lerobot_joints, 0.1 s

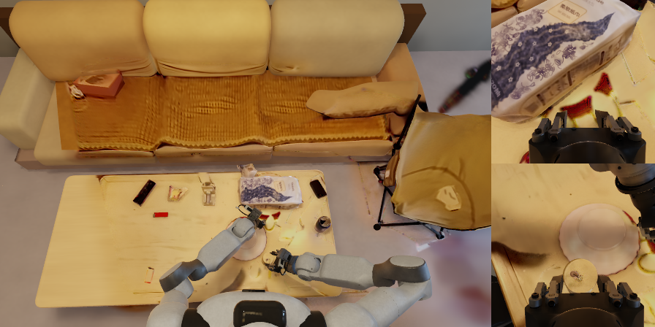R joints -10 35 -82 109 54 -21 9, 283 -90 149, 24 44 -87, 89 -46 1, 50. L joints 37 -81 26 -61 -32 38 -9, 505 -64 62, 42 -32 -85, -61 -79 0, 44. Camera 66 31 1598, 44 -1 -90, 1 -100 1
{"right_j1.pos": -10.1, "right_j2.pos": 35.4, "right_j3.pos": -82.4, "right_j4.pos": 109.0, "right_j5.pos": 54.4, "right_j6.pos": -21.2, "right_j7.pos": 9.2, "right_grip.pos": 56, "left_j1.pos": 36.9, "left_j2.pos": -81.3, "left_j3.pos": 26.0, "left_j4.pos": -60.5, "left_j5.pos": -32.0, "left_j6.pos": 37.6, "left_j7.pos": -8.5, "left_grip.pos": 49}

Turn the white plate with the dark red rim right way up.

{"right_j1.pos": -10.1, "right_j2.pos": 35.5, "right_j3.pos": -82.4, "right_j4.pos": 109.0, "right_j5.pos": 54.4, "right_j6.pos": -21.2, "right_j7.pos": 9.2, "right_grip.pos": 44, "left_j1.pos": 35.6, "left_j2.pos": -81.8, "left_j3.pos": 27.2, "left_j4.pos": -57.8, "left_j5.pos": -32.1, "left_j6.pos": 36.8, "left_j7.pos": -7.3, "left_grip.pos": 48}
